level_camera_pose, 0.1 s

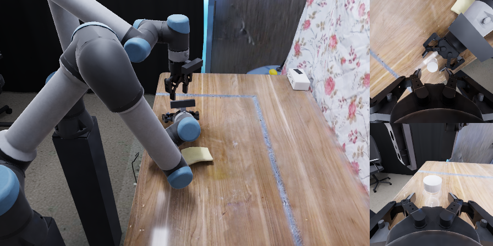R -23 743 1025, -14 42 90, 99 0 15, 85. L -23 645 1027, -1 100 0, -66 0 -75, 62. Camera 772, 0 61 79, 100 0 0
R494686506486542590599500515085 L494661507499600500434500425062

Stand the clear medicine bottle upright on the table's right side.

R495687507486542590599500515045
